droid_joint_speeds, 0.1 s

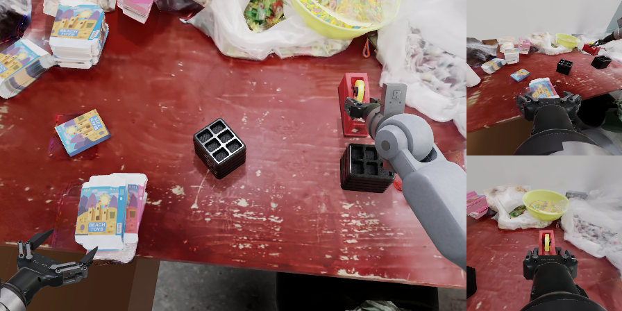R joints -25 51 -19 83 73 -39 31, 709 -249 147, 75 6 -66, 8 -100 0, 52. L joints 130 -71 -73 -135 -29 31 31, 293 343 181, 77 -22 -60, -26 -97 2, 102. Camera 101 5 1010, 44 4 -90, 10 -100 0

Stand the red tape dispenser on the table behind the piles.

[0.11, 0.28, -0.05, -0.23, -0.01, 0.00, 0.22, 0.61, 0.00, 0.00, 0.00, 0.00, 0.00, 0.00, 0.00, 0.00]
